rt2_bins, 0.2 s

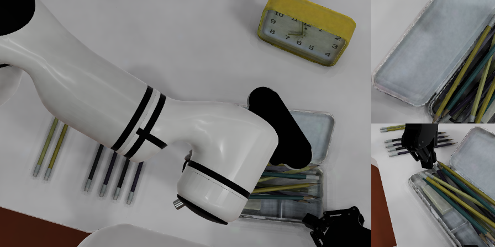R 249 -151 25, 29 69 -67, 92 -39 0, 0. L 260 9 52, 16 0 -99, -68 -72 -12, 10. Camera 109 9 752, 32 8 -94, 25 -97 0

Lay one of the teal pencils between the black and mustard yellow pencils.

0 128 128 128 128 128 128 255 146 84 129 139 126 67 211
